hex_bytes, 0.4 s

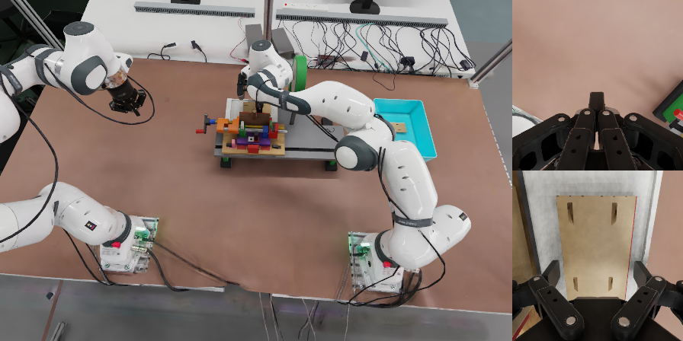R 22 974 746, 1 100 -1, 3 1 100, 87. L -444 794 591, 0 100 1, 85 -1 52, 1. Camera 1113, 1 91 41, 100 -1 0

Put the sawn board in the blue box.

8037FB7F9800800800000800800800800800800FF6
